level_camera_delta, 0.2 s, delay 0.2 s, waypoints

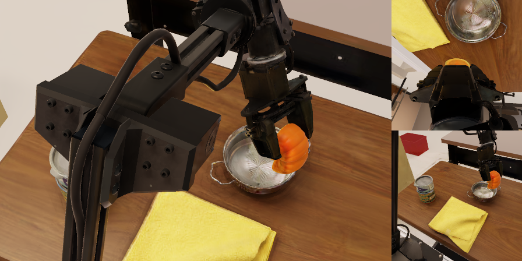R 100 492 329, 26 82 -51, 74 17 65, 45. Camera 613, 0 82 57, 100 0 0

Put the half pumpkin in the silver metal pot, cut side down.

R484545529480490453455
